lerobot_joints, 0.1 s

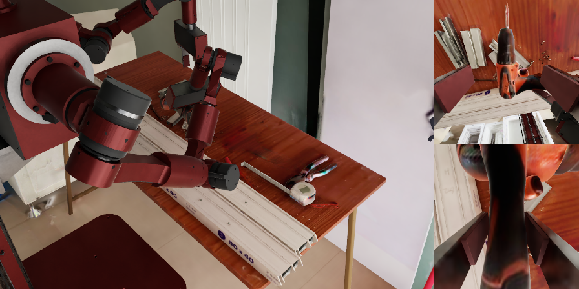R joints 142 -95 -111 -79 40 108 -35, 462 -26 105, 11 47 -88, 97 -26 -2, 40. L joints -144 -126 117 -59 -4 119 -30, 551 46 195, 1 -2 -100, -26 -97 1, 85. Camera -267 -934 873, 54 57 -62, 73 -69 0
{"right_j1.pos": 142.2, "right_j2.pos": -95.0, "right_j3.pos": -111.2, "right_j4.pos": -79.4, "right_j5.pos": 39.7, "right_j6.pos": 107.6, "right_j7.pos": -35.0, "right_grip.pos": 43, "left_j1.pos": -143.6, "left_j2.pos": -125.6, "left_j3.pos": 117.0, "left_j4.pos": -58.9, "left_j5.pos": -4.3, "left_j6.pos": 119.0, "left_j7.pos": -30.5, "left_grip.pos": 93}

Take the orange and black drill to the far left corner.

{"right_j1.pos": 142.2, "right_j2.pos": -95.4, "right_j3.pos": -111.4, "right_j4.pos": -79.5, "right_j5.pos": 39.6, "right_j6.pos": 107.3, "right_j7.pos": -35.0, "right_grip.pos": 0, "left_j1.pos": -143.6, "left_j2.pos": -125.6, "left_j3.pos": 117.0, "left_j4.pos": -58.9, "left_j5.pos": -4.3, "left_j6.pos": 119.0, "left_j7.pos": -30.5, "left_grip.pos": 91}
